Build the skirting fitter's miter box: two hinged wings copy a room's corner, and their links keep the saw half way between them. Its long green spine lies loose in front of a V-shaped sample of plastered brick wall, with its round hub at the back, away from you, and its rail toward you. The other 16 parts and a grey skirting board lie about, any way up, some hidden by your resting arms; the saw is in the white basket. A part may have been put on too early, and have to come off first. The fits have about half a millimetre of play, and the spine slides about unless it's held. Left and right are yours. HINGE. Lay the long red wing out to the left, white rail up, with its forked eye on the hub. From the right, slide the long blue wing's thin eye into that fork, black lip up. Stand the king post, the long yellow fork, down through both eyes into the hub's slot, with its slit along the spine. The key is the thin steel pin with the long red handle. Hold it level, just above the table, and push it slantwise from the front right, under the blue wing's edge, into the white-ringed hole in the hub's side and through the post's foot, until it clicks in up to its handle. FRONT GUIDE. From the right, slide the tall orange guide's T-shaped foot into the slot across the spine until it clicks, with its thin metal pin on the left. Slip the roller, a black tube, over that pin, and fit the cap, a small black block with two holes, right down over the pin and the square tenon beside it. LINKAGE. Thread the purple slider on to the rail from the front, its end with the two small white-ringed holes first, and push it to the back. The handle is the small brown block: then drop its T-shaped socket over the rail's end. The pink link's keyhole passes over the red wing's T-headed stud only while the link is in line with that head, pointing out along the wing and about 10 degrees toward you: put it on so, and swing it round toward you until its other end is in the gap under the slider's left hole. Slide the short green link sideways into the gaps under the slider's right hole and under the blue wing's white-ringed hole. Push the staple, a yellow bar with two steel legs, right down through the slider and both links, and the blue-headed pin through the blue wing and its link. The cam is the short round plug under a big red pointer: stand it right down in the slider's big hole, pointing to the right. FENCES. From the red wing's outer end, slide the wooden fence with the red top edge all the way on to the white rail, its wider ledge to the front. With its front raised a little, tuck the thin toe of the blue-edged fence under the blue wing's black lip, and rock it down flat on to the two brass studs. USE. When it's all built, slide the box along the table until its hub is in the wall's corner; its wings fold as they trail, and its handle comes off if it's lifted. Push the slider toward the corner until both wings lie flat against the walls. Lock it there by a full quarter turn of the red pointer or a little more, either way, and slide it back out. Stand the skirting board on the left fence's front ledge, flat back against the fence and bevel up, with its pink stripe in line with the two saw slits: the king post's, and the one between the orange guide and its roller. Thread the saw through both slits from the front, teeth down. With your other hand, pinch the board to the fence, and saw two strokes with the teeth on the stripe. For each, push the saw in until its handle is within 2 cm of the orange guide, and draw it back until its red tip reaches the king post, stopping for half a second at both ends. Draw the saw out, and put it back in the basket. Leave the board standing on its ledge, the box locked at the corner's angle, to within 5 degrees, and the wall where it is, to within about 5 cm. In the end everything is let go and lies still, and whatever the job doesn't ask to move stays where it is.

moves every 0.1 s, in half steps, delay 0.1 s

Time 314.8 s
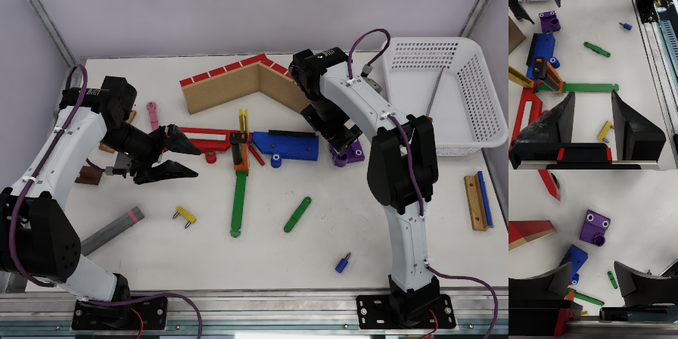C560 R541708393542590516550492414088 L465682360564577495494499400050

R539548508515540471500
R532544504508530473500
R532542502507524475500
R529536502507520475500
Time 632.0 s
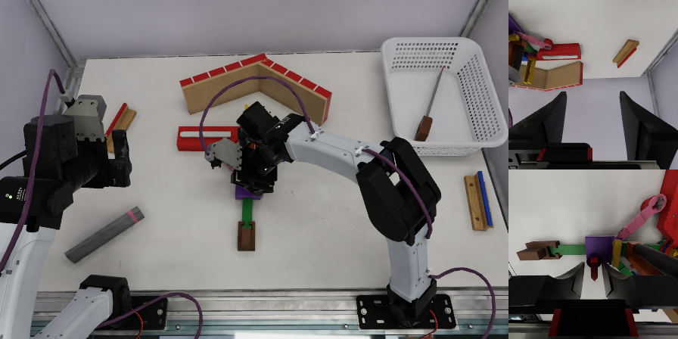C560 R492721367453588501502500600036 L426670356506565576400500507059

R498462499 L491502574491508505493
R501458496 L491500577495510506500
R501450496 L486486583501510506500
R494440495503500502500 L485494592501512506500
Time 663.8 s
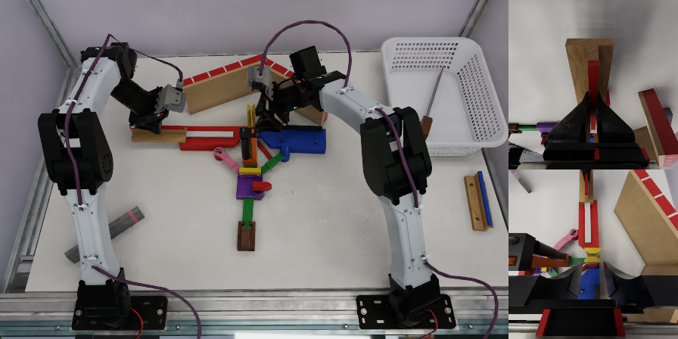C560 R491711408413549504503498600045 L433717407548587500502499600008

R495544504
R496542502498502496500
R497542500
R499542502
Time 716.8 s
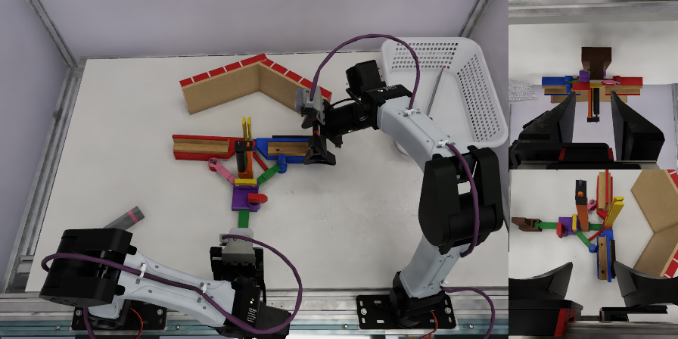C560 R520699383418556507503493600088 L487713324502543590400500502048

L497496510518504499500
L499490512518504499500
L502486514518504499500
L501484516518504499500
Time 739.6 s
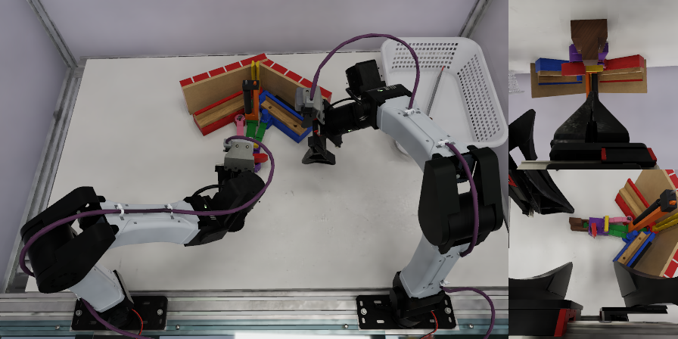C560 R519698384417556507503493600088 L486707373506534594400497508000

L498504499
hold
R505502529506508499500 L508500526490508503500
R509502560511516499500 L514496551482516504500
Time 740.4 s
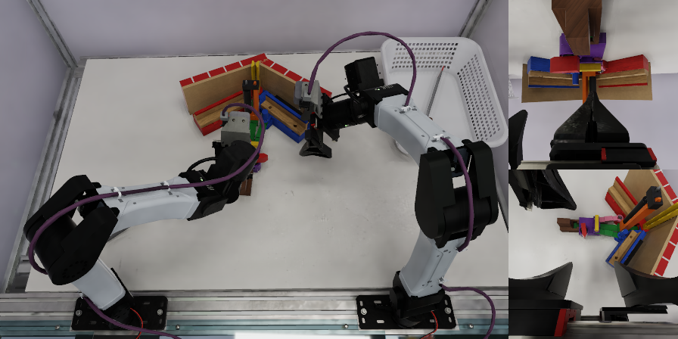C560 R519700392418555515510489599088 L485707386509544589401499511000

R524486584516528499500 L531554519480532503500
R521486577516526499500 L528558516486526502500
R520488566513522500500 L524540518493522499500
R519490550511518499500 L524522521501516496500
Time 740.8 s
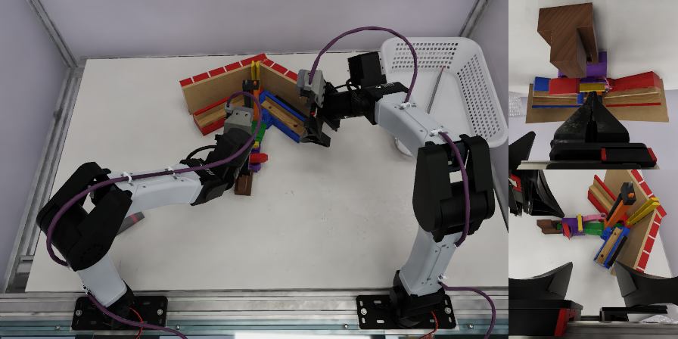C560 R521700401419554525519484597088 L485716388516556581402498520000

R516490538508514499500 L524510524505512494500
R517492531507512498500 L523510523506510495500
R515492527504510498500 L518512522506510495500
R516494525504510498500 L516510522506508495500
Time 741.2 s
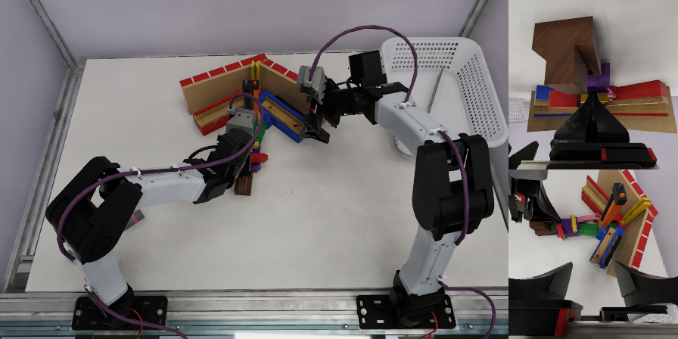C560 R521699403420553528522482596088 L486720390519557580403499523000

R514494524504508498500 L514508521506508495500
R513496520504508498500 L512512517505508496500
R507498513502506497500 L512514514504508498500
R502498507 L510510513504508498500
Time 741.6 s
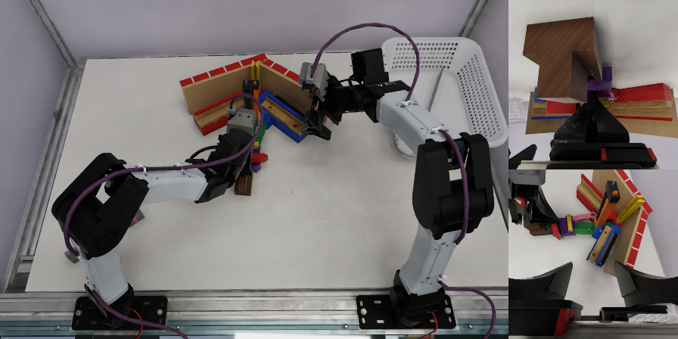C560 R523699406421553532525480595088 L487722391519556581403500523000

L510504510504508498500
L510500510504506498500
L509500507504506498500
L509500507504506498500
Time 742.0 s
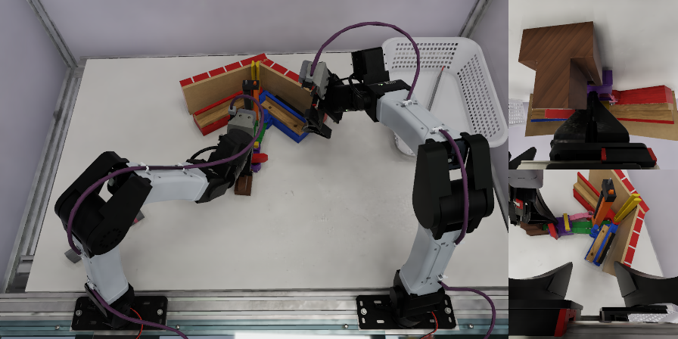C560 R523698407422554533526479594088 L487723392520556581403500524000

L509500507504506498500
L508500506503506500500
L505500504
hold
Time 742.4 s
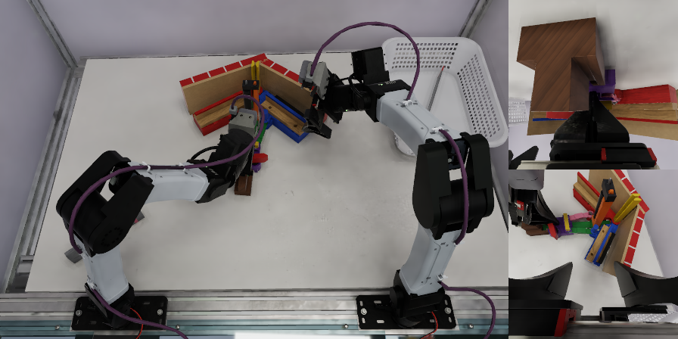C560 R523698407422554533526479594088 L488723393521555581403501525000

hold
hold
hold
hold
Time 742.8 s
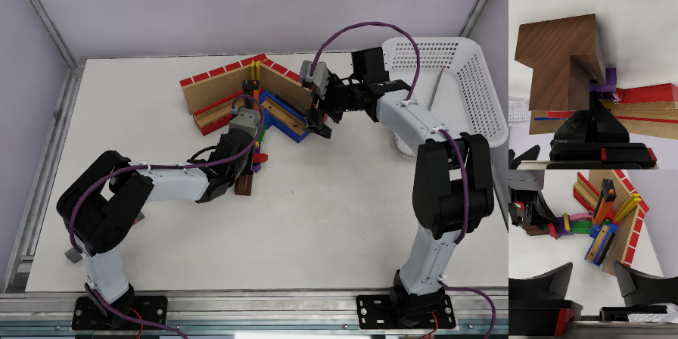C560 R523698407422554533526479594088 L488722393523554581404500527000

L499506504
L501510508
L502510514
L502512517498500499500
L502514517
L502516514
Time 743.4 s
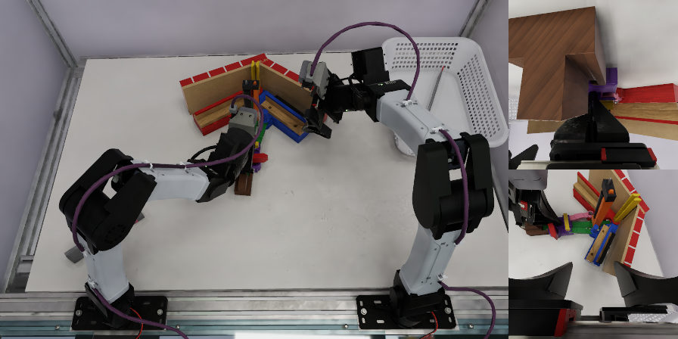C560 R523698407422554533526479594088 L489723394523553582404502526000

L501518511494500501500
L500520510
L500520510
L500520510
L500520513
L499518514
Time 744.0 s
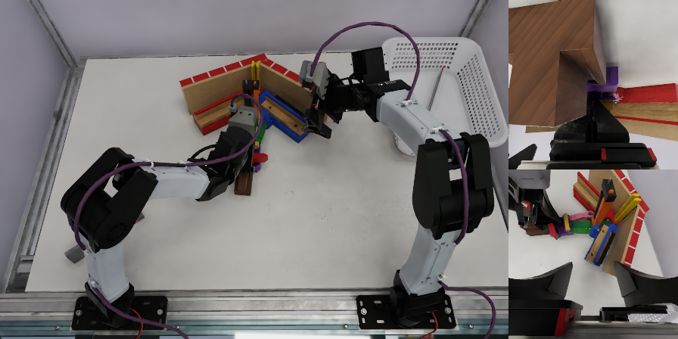C560 R523698407422554533526479594088 L489723396524552582404502526000

L499518517
L498516519495500504500
L499516517495500504500
L498516516495498504500
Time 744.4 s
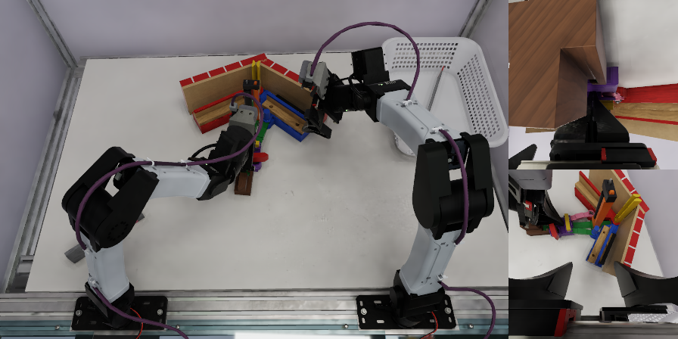C560 R523698407422554533526479594088 L489723396524552582404502526000

L497514510495498504500
L496510505495500504500
L495512504495500504500
L496512505495500504500
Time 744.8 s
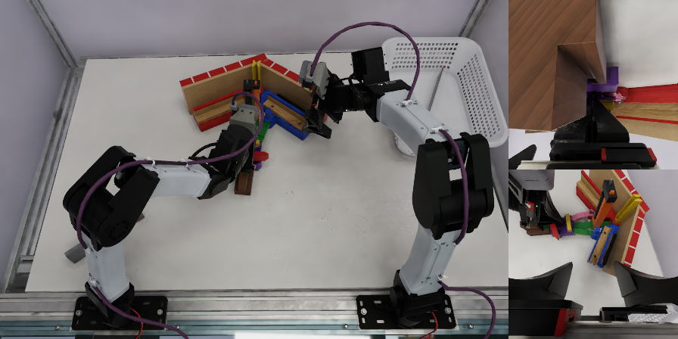C560 R523698406422554533526480594088 L489723397524552582404502527000

L495512504495498504500
L495512504495498504500
L495512504495498504500
L498512503495500504500
L498512503495500504500
L498512503495500504500
L498512503495500504500
L498512503495500504500
L498512503495500504500
L498512503495500504500
L496512505495500504500
L499512502495500504500
L500512500495502504500
L499518504495502504500
L498520509
L499524512494500501500
L498526516
L499526514
L497526513494498501500
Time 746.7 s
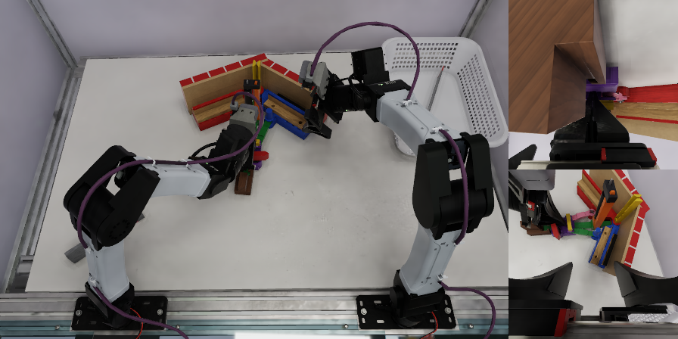C560 R523699406422554533526480594088 L490723397524551582404502527000

L498524509493500502500
L497520510492500504500
L497520510492500504500
L498520509492500504500
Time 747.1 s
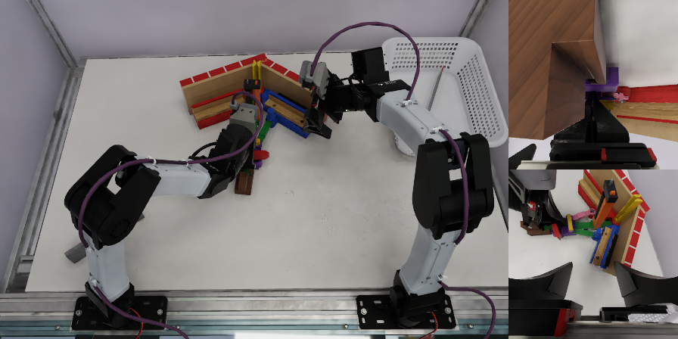C560 R523699406422554533526480594088 L490723398525551583404503527000

L496516505494500505500
L497512500494500505500
L497512500494500505500
L497512500494500505500
L497514500494500505500
L497514500494500505500
L497514500494500505500
L497514500494500505500
L497514500494500505500
L497514500494500505500
L497514500494500505500
L497514500494500505500
L497514500494500505500
L497514500494500505500
L497514500494500505500
L498508499496500502500
L500500500500500500500
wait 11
L498494493
L497486488
L497476478
L494464468
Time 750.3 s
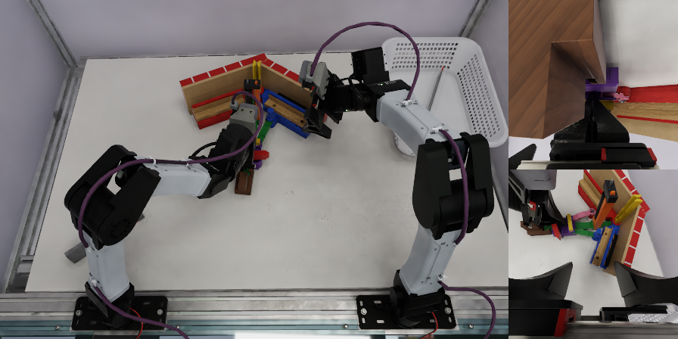C560 R523699406422554533526480594088 L490723398525551583404503527000

L494446455
L496428446
L501414440510496497500
L504414432517492498500
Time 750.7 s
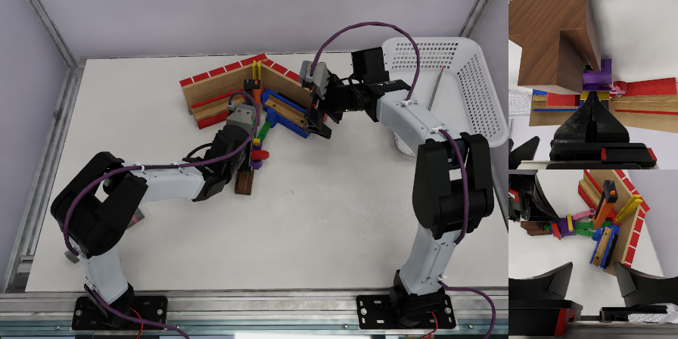C560 R523699406422554533526480594088 L488717393525551582404502528000

L503440427527486498540
L502460428535480497540
L492480428540474491540
L486476433546470483510
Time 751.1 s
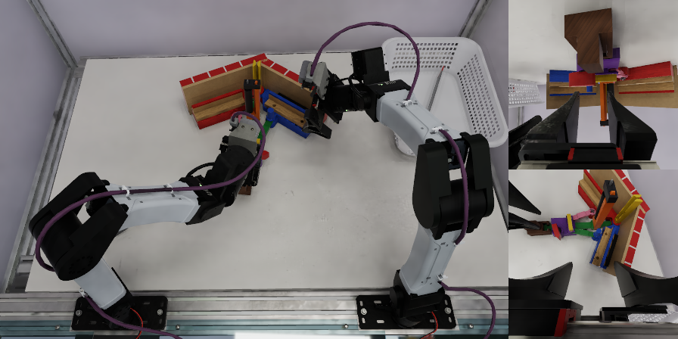C560 R523699406422554533526480594088 L490712381524543587404496528040

R474508498490498490460 L478478447546468477506
R445518496477498480460 L476484459542470472500
R447518497480498480460 L483482479532476474500
R439528484475500470486 L489480494520480480500
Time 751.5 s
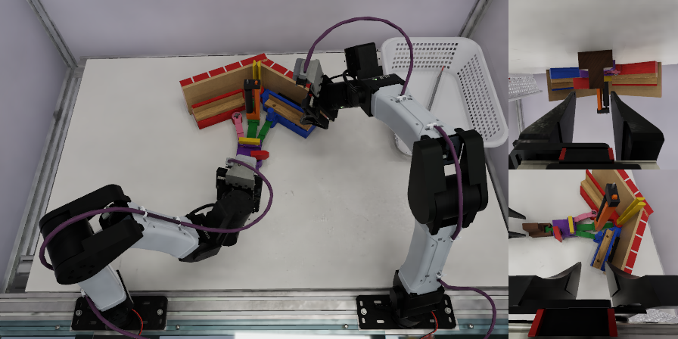C560 R521699407423556530524482595050 L488715371519528594402495521048

R448538470471504462491 L499466504513486483500
R463530479476506466500 L505466504511492486500
R457534467475506460500 L504476501507494491500
R460540454474506455500 L506480499505496494500
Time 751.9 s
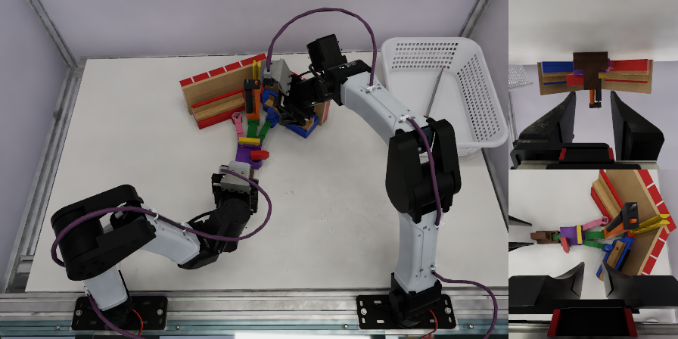C560 R507701405429568519517489598037 L486715371514519597401499514048

R474532465481508460500 L504488498504496495500
R473530456482504458500 L504490498
R485530453485504458500 L506492499
R488524460486504459500 L504494501
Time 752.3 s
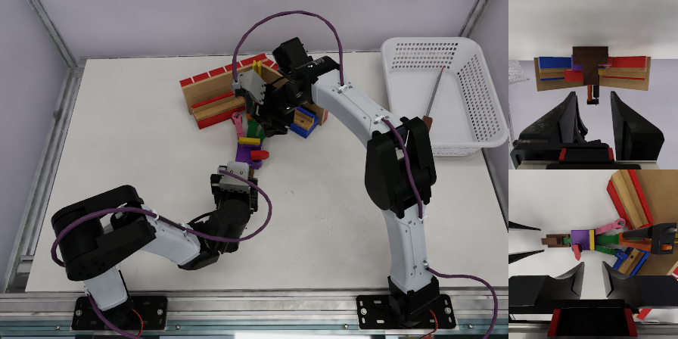C560 R498705399440579511513496599037 L486714370512518598401500512048

R494520468491506465500 L504494501
R500518467492504468500 L506494502
R506514472493506469500 L506494502
R507510478496504472500 L506494502
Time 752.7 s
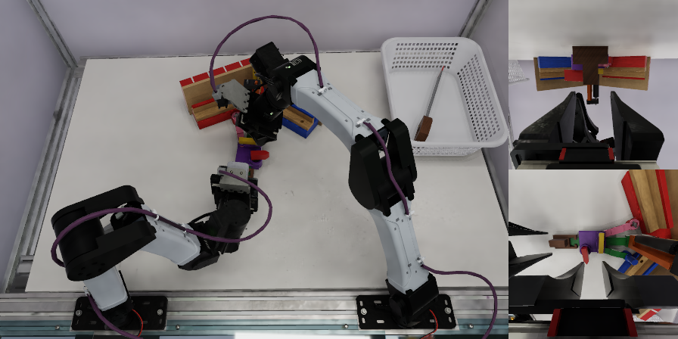C560 R494708394451587506510499599037 L486713370511517598401500511048

R506510479497504475500 L504496501
R506510476497504478500
R505508481499504479500
R505508484499504479500
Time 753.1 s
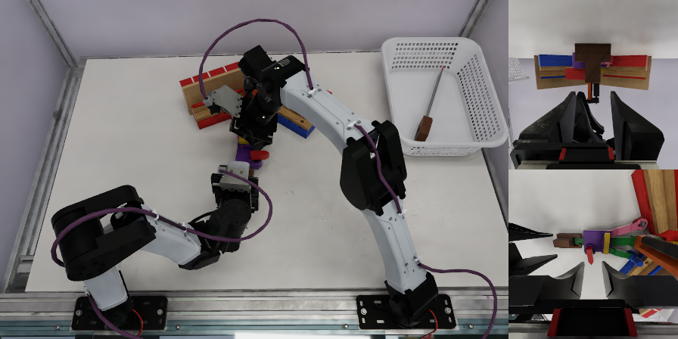C560 R493708391457590504509500600037 L486713371511517598401501511048

R504506485500504480500
R506506489501504483500
R512506491501504486500
R512502497501504488500
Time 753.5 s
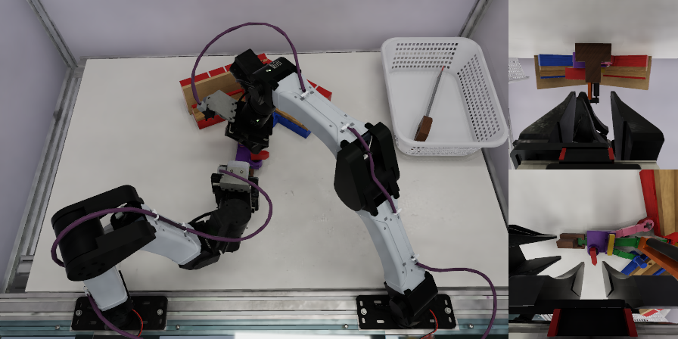C560 R492709389462592502509501600037 L486713371511517598401501511048

R512500501503504490500
R512500501503504490500
R512502501503504490500
R508502499502504491500
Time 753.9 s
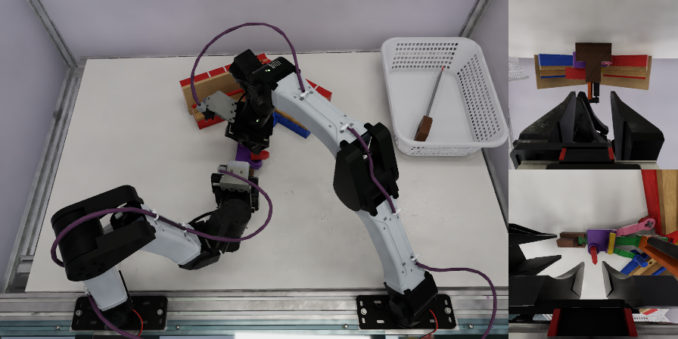C560 R492709389464593503509501600037 L486713371512517598401502511048

R504502498502502494500
hold
hold
hold
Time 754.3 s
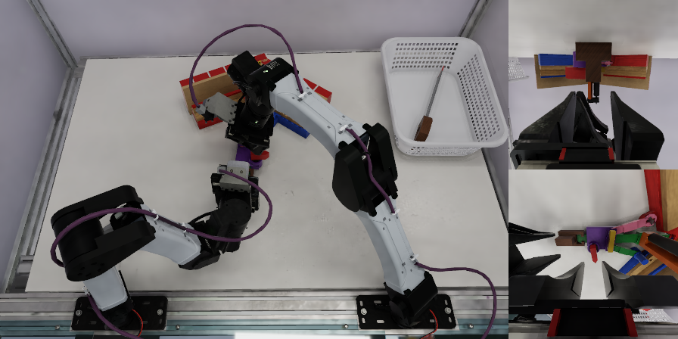C560 R493709389467594504510499599037 L486713371512517598401502511048

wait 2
R498508503500492503500 L502506504
R494516508499484504500 L504512511500502500500
R491524511498474506500 L506516515
R489532514498468506500 L508522516503504500500
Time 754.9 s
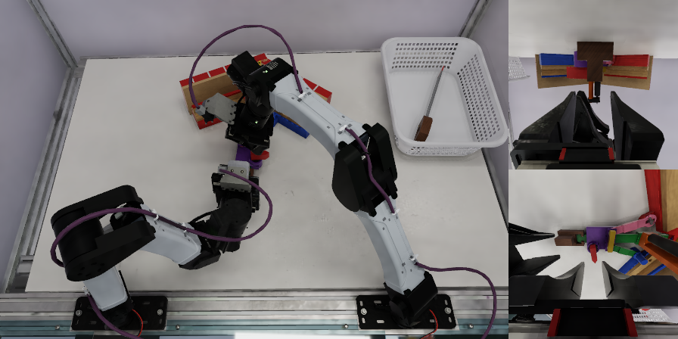C560 R493710389467594504508499600037 L487712371513517598401502512048

R491532508497474508500 L503532520
R497526500495482506500 L497534520500500503500
R501518498495490506500 L491530521
R502516497496494505500 L492520517
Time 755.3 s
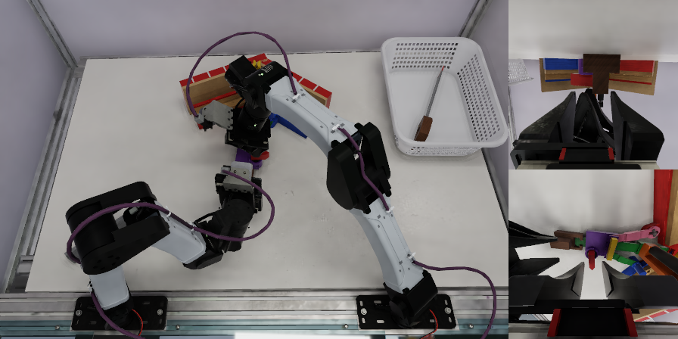C560 R492714390467594500498499600037 L489716372514517597401503514048

R504520498496494505500 L492520517
R504520498496496505500 L492522517502498504500
R503516500498496506500 L492524517501496506500
R501514498498496506500 L491524515499496507500
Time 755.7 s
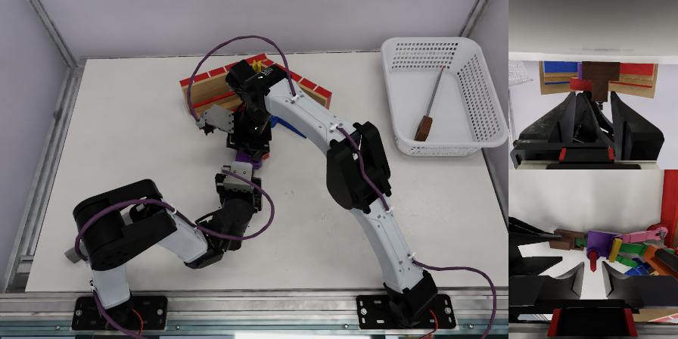C560 R493717389468595498497501600037 L489718373515517597401503514048

R501512498498496506500 L489522514499496507500
R502504501499496507500 L487520513501496506500
R499500502498496509500 L486518512501496506500
R499498502498498509500 L487516510501498506500
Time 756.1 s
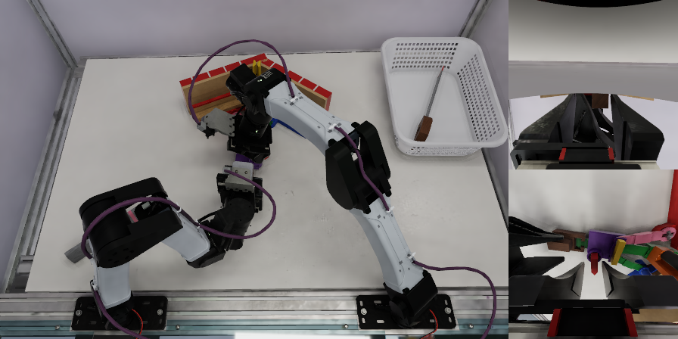C560 R493719388469595497497502600037 L489719374514518597401502514048

R499496502498498509500 L488512509
R500496503499498507500 L488512509
R500496503499498507500 L488512509501498506500
R500494503499498507500 L488512509
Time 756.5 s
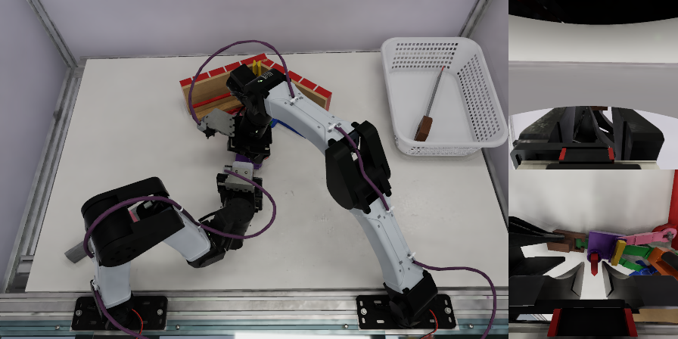C560 R493720388468595496496503600037 L488720374514518598401502514048

R499490502501498506500 L492508504
R497488500 L497504500
R496486499
R498488499
